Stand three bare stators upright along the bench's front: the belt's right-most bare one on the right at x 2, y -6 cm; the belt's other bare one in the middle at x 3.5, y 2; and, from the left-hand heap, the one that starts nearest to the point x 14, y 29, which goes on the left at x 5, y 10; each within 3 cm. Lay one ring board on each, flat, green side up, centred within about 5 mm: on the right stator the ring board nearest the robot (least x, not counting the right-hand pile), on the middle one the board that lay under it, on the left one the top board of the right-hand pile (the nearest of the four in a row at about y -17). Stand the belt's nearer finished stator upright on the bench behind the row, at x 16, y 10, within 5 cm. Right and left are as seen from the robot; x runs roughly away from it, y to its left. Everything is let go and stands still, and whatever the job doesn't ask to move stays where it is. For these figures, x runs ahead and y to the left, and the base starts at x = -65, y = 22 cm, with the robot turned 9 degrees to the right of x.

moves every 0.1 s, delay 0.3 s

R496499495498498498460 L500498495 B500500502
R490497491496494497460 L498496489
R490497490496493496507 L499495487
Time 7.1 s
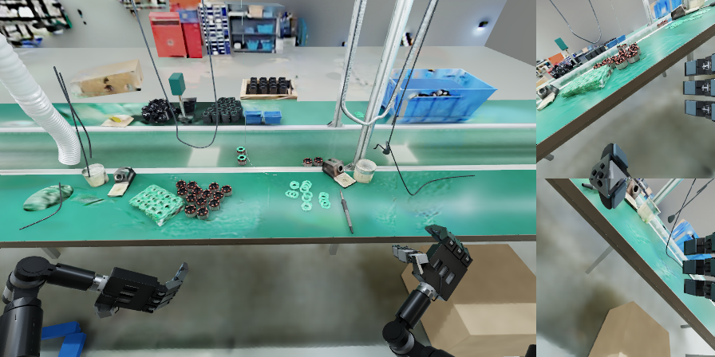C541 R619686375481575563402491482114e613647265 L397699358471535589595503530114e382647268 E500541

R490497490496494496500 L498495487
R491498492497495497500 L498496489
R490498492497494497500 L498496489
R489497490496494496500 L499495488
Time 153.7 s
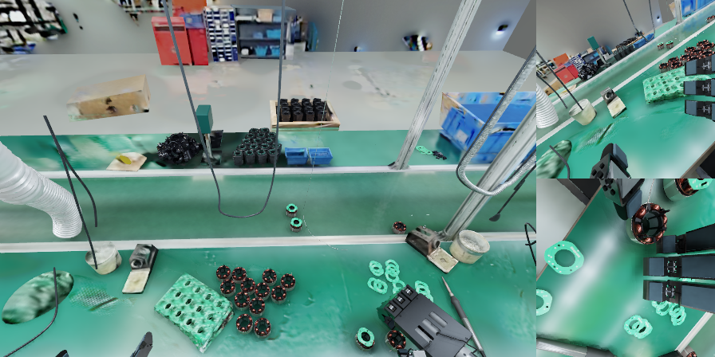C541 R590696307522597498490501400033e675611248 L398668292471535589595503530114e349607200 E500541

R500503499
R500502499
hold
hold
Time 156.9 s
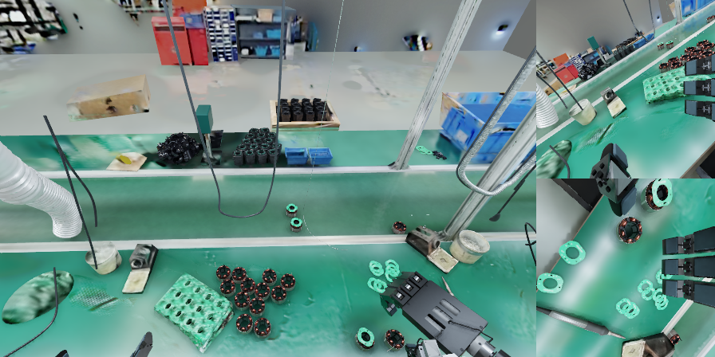C541 R589680308522598498490500400073e680603247 L398668292471535589595503530114e349607200 E500541

R496494518506511504500e486520488
R496492523509516505500e478530483
R499491526509521506500e470536478
R505491525509526506500e462539475
R511494517508529505500e454539472
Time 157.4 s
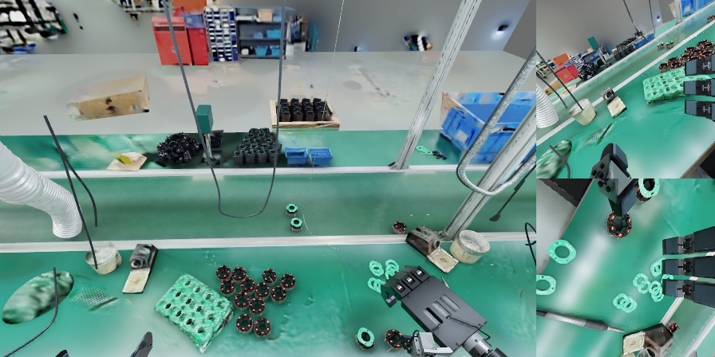C541 R588678313519598502479506402073e675608244 L398668292471535589595503530114e349607200 E500541

R514498508505531505500e448535471
R517503496502533504500e443531471
R518507484499533503500e440525471
R515510474496531502500e440518473
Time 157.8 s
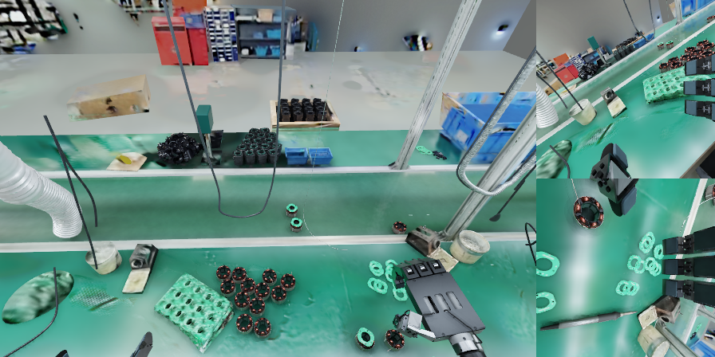C541 R592675322515599509443516419073e659623233 L398668292471535589595503530114e349607200 E500541

R512511466493529501500e443512477
R506511462492526501500e448507480
R502509464493521501500e456503484
R499506470494515500500e468500489
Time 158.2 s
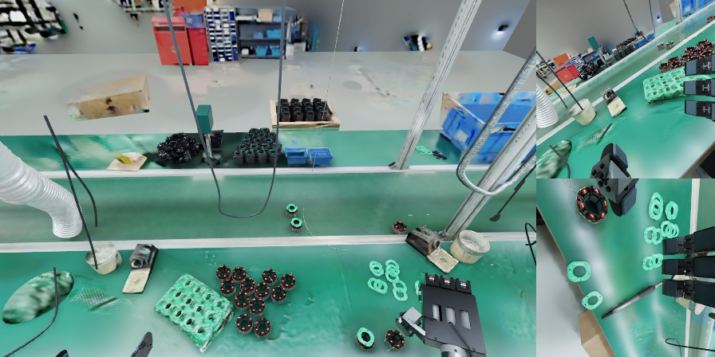C541 R600679314515599499412513454073e635634222 L398668292471535589595503530114e349607200 E500541

R499503482496508500500e481499494
R499501494498503500500e493499497
hold
hold
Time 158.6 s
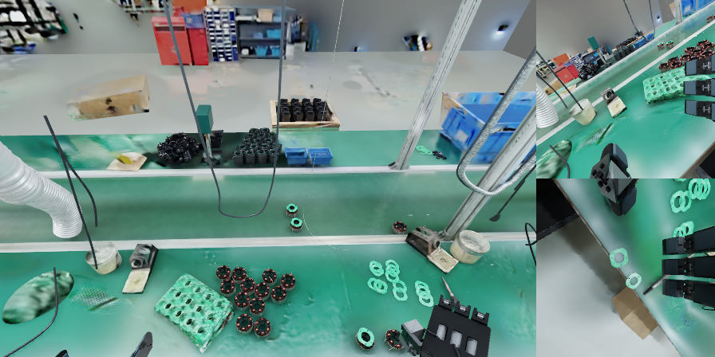C541 R601682301512598485403509479073e619635216 L398668292471535589595503530114e349607200 E500541

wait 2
R504501502501503500500e497501502
R515505508503511500500e488506510
R529510513505522500500e477512522
R537513513507532501500e466515532
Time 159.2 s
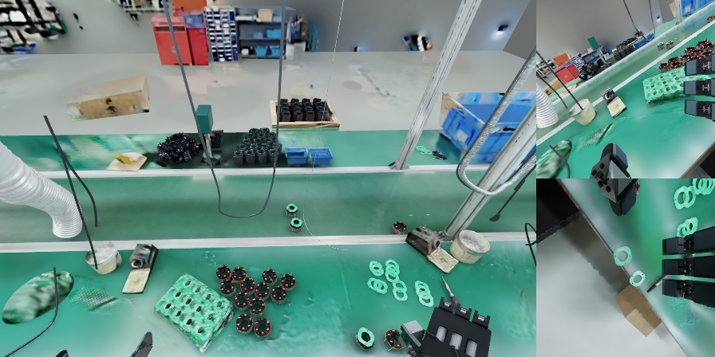C541 R602682300513598484402509481073e616636216 L398668292471535589595503530114e349607200 E500541

R537513507508539501500e458515540
R531513498506542501500e455512547
R518513488504543502500e454506550
R502510482502541502500e456501550
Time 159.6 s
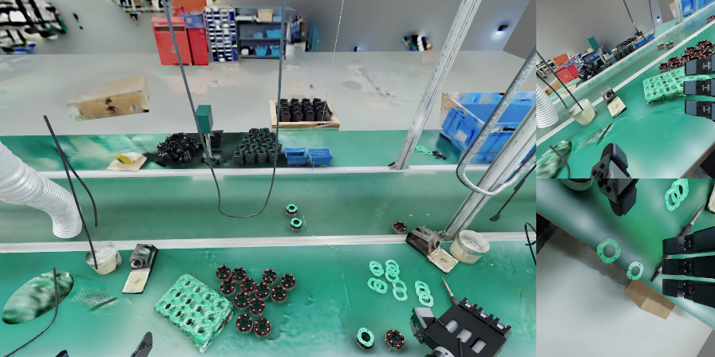C541 R615687304507599489402509519073e606640226 L398668292471535589595503530114e349607200 E500541

R488506479500536501500e460496547
R479502479498530501500e466492540
R478499483497522501500e475492531
R485498491498512501500e486494518
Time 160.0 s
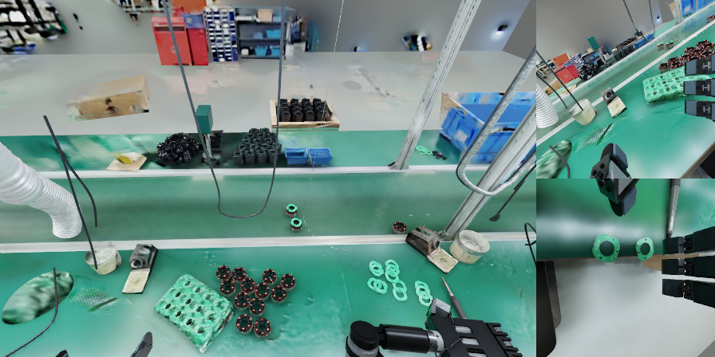C541 R621692299500600493431505572073e588643245 L398668292471535589595503530114e349607200 E500541

R493499498499504501500e494497507
hold
hold
hold
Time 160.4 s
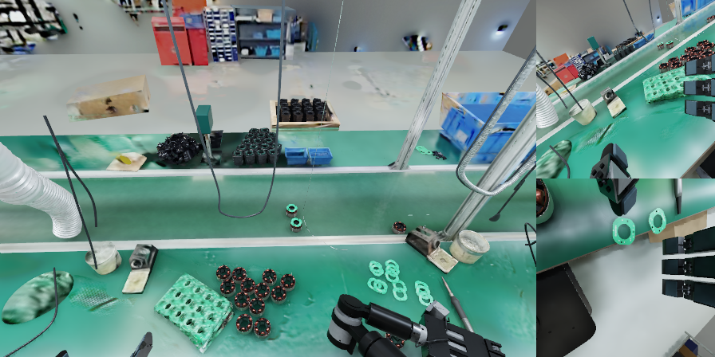C541 R614692293497599490453507588073e578640257 L398668292471535589595503530114e349607200 E500541

hold
R500503500500500500484
R500505501500500500484
R500505501
R500505500
R500505500
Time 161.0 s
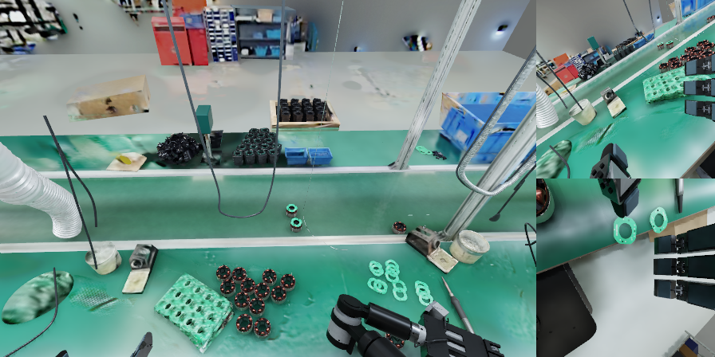C541 R613692293497599490453507588056e578640257 L398668292471535589595503530114e349607200 E500541

R500504500e493496501
R500503501e493496500
R500503501
R500503500
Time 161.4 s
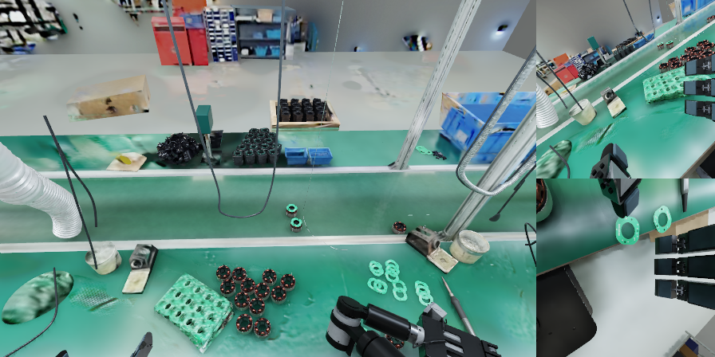C541 R614695293497599490453507588056e577640258 L398668292471535589595503530114e349607200 E500541

R500503500
R500502500
R500502500
R500502501
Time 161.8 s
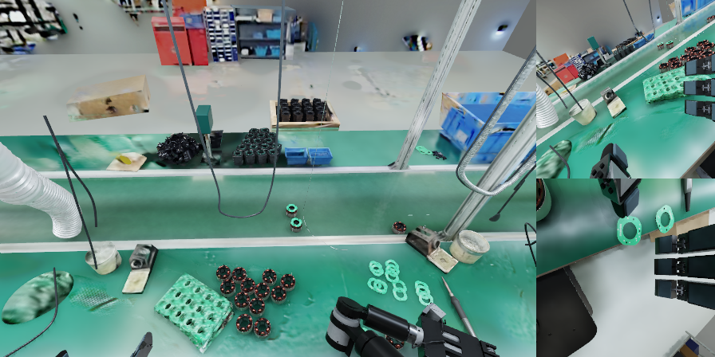C541 R614696293497599490453507588056e576639258 L398668292471535589595503530114e349607200 E500541

R500503501
R500503500
R500502500
R500502500
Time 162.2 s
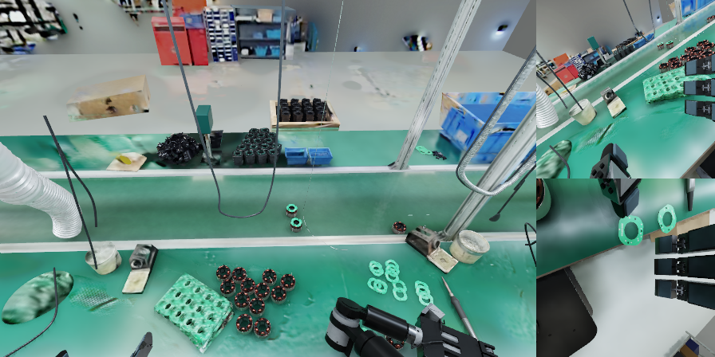C541 R614697293497599490453507588056e576639259 L398668292471535589595503530114e349607200 E500541

R500502500
R500502501e495497501
R500502501e495497501
hold
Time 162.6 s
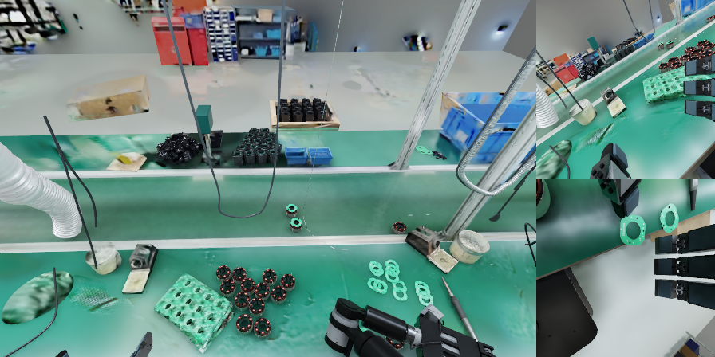C541 R614698293497599490453507588056e575639260 L398668292471535589595503530114e349607200 E500541

hold
hold
hold
R500500499
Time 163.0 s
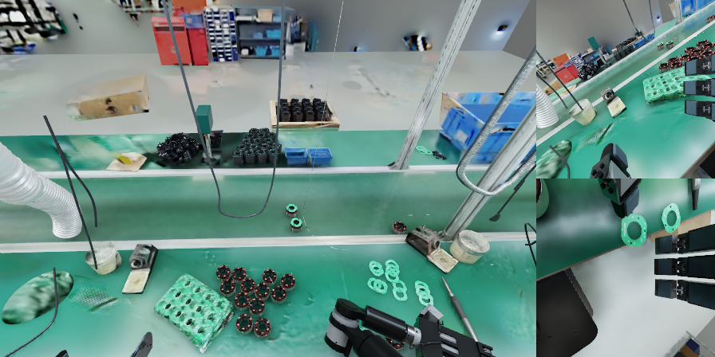C541 R614699293497599490454507588056e574638260 L398668292471535589595503530114e349607200 E500541

R499501498
R499502499
R500502500
R500502500
R500502500
R500502499
R501501499
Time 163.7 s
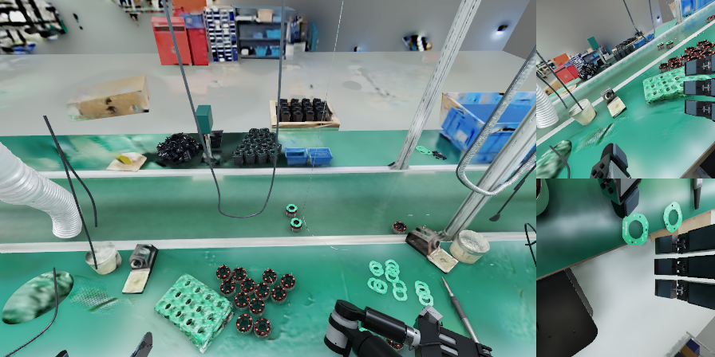C541 R613700293497599490453507588056e574638260 L398668292471535589595503530114e349607200 E500541

R501500498
R501500497
R501500497
R501500498
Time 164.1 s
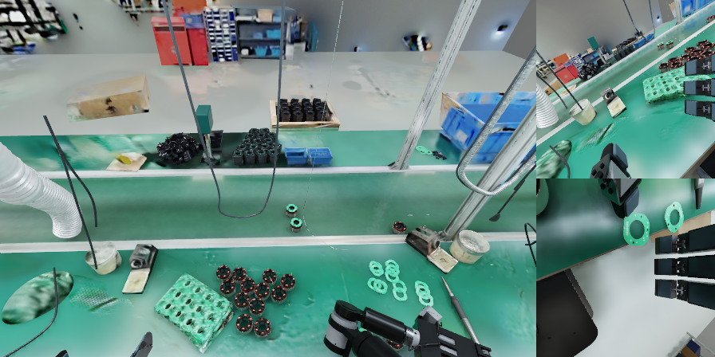C541 R613700293497599490453507588056e574638260 L398668292471535589595503530114e349607200 E500541

R501500498
R501500497
R501500497
R501500497
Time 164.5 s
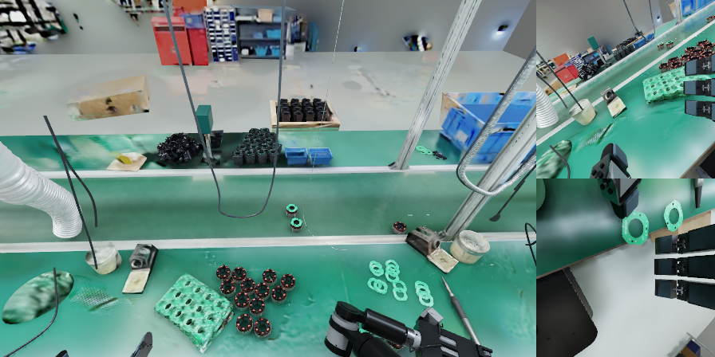C541 R614700293497600491453507588056e574638259 L398668292471535589595503530114e349607200 E500541

R501500498
hold
hold
hold
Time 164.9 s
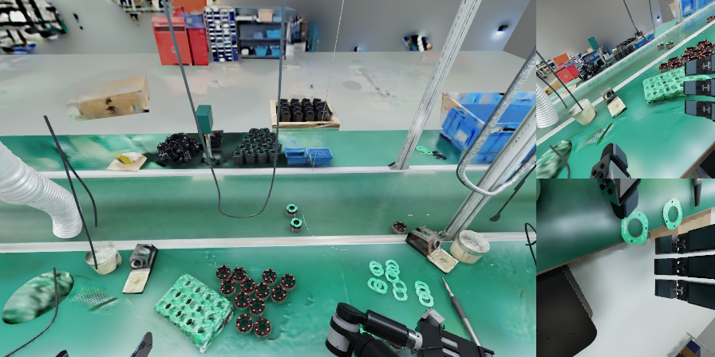C541 R614700292497600491453507588056e575638258 L398668292471535589595503530114e349607200 E500541

hold
R500501499503500502500
R500502499506501503500
R500502499507501504500
R500502499505500503500
R500502499505500502500
R500502500507501503500
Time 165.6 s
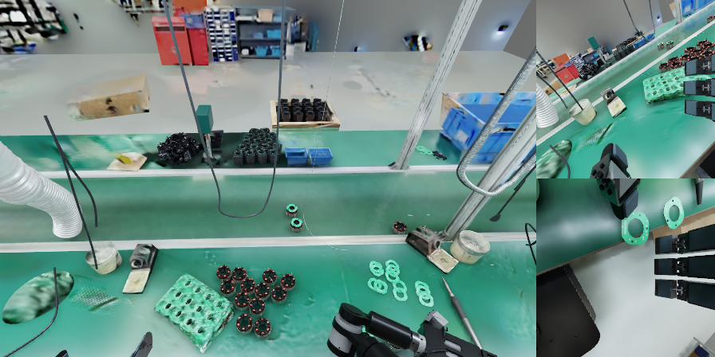C541 R615701292494600496454501589056e575638255 L398668292471535589595503530114e349607200 E500541

R500503499508501504500
R499502499505500503500
hold
hold
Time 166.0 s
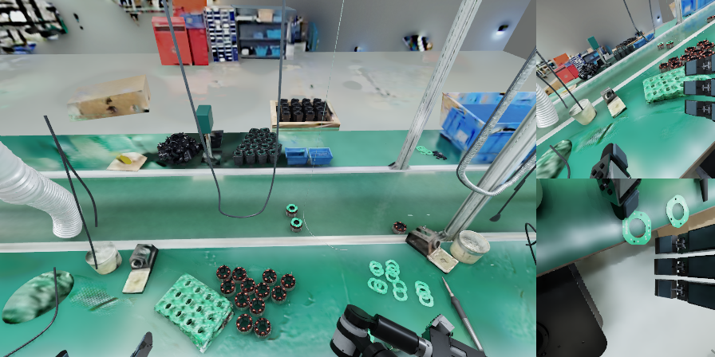C541 R614702291489599505455490589056e576639250 L398668292471535589595503530114e349607200 E500541

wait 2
R500501501502500501479
R499501502503500502479
R499501502503501502500
R499502502503501501500
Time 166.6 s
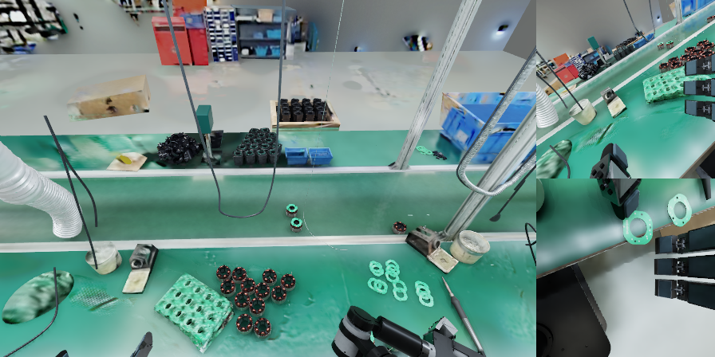C541 R614702291487599509455486588045e576638248 L398668292471535589595503530114e349607200 E500541

R499501502503500501500
R499501502503500501500e507503497
Re506503499
hold
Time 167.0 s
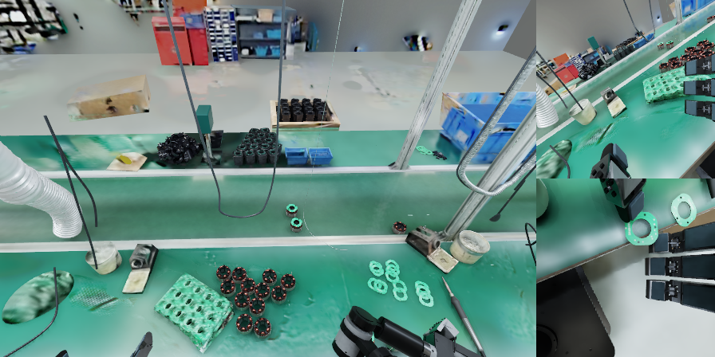C541 R614703292485598513456482588035e576638247 L398668292471535589595503530114e349607200 E500541

R500498500493499497500
R501496500486499493500
R501495500483499492500
R500494501484499491500
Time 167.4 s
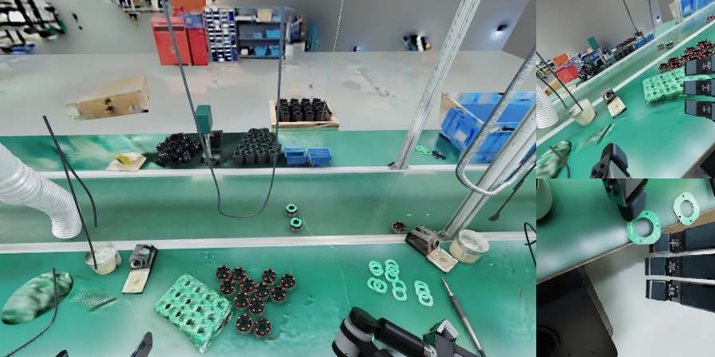C541 R613703292485598513456481588035e577639248 L398668292471535589595503530114e349607200 E500541

R500496502492499495500
hold
hold
hold
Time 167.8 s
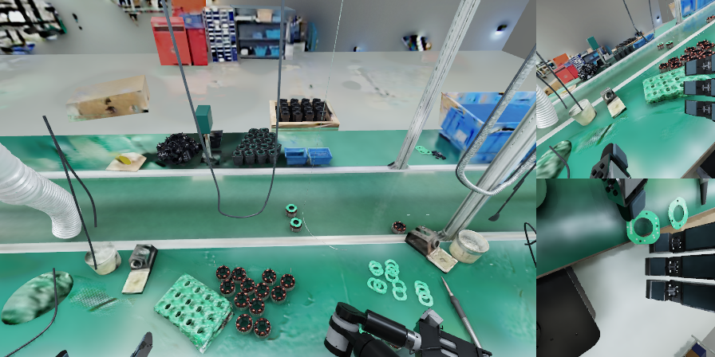C541 R613701292496600492453505588035e575638259 L398668292470535589595503530114e349607200 E500541

hold
R500500500500500500495
R500500500500500500495
R500499500500500500495
R500500500500500500495
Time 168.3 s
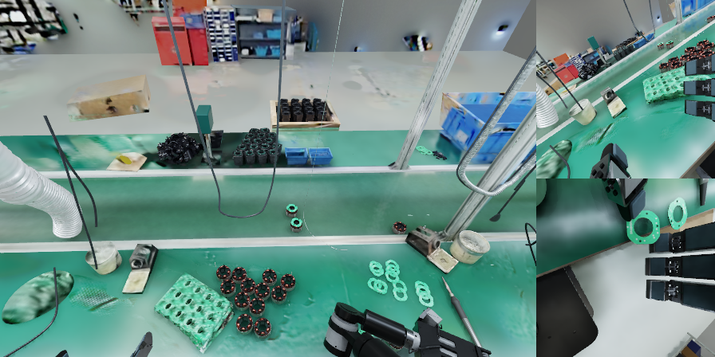C541 R613701292496599490453507588032e575638260 L398668292471535589595503530114e349607200 E500541

R500500500500500500495
R500499500500500500495
R500500500500500500495
R500500500500500500495
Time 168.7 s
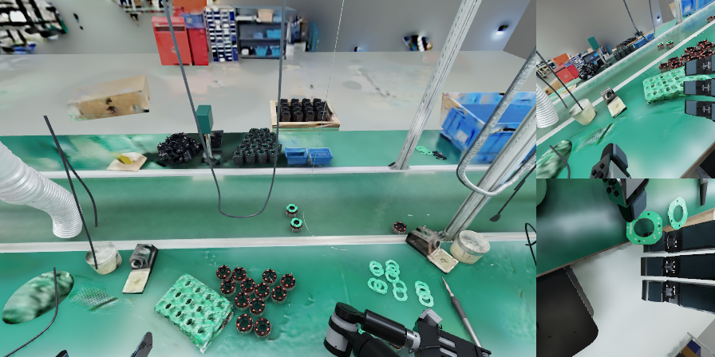C541 R613701292496599490453507588020e575638260 L398668292471535589595503530114e349607200 E500541

R500499500500500500496
R500500500500500500495
hold
R500500500500500500496
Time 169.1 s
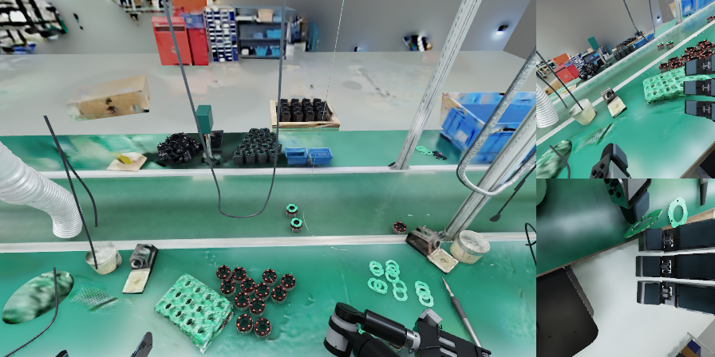C541 R613701292496599490453507588007e575638260 L398668292471535589595503530114e349607200 E500541

R500499500500500500495
hold
hold
hold
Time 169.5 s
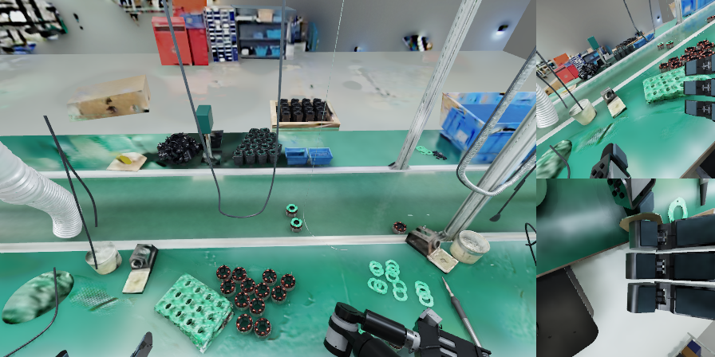C541 R613701292496599490453507588000e575638260 L398668292471535589595503530114e349607200 E500541

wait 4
R500497500
R500494500
R500491503
R500488505
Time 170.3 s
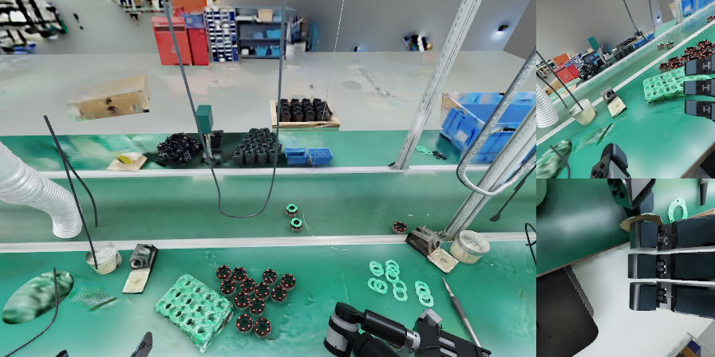C541 R613701292496599490453507588000e575638260 L398668292471535589595503530114e349607200 E500541

R500487507
R500488507
R500487507
R500491505
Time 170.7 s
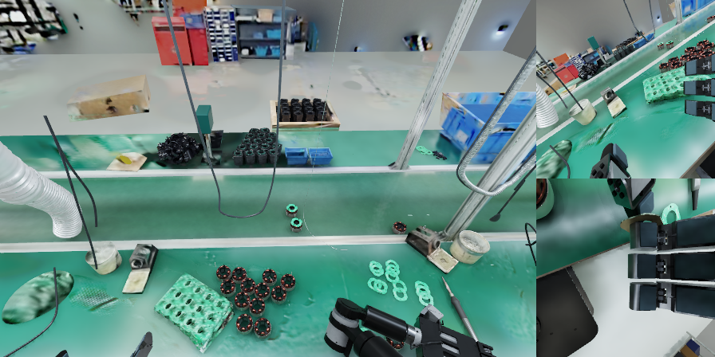C541 R613697293495599489453507588000e575639259 L398668292471535589595503530114e349607200 E500541

R500491505
R500488506
R500487507e494497501
R500487507e493496501
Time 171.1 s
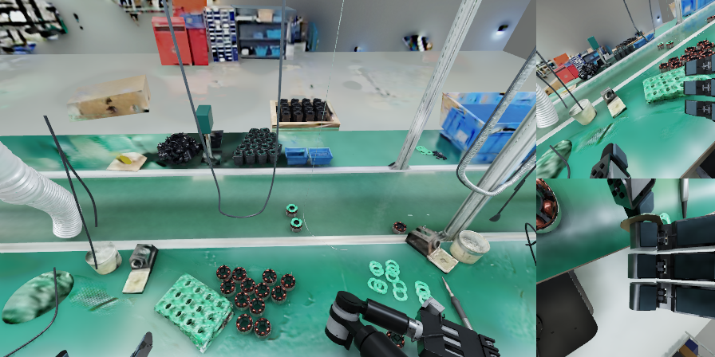C541 R613693296496599489453507588000e575639259 L398668292471535589595503530114e349607200 E500541

R500487507
R500491505
R500496502
hold
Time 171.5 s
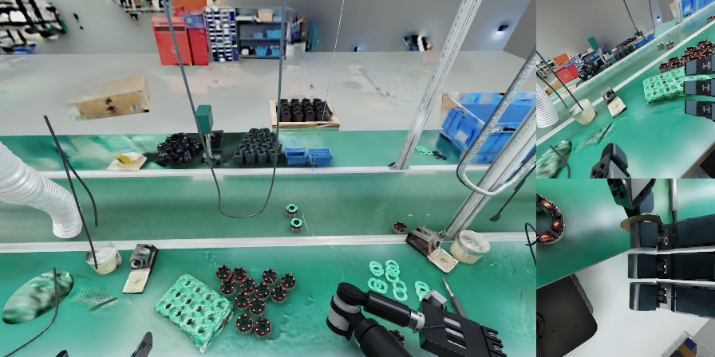C541 R613688298496599489453508588000e574638260 L398668292471535589595503530114e349607200 E500541

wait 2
R500500504503496498500e500500494
R497500513510486495500e502502478
R486498522517474494500e504502460
R469496524521466496500e506500448
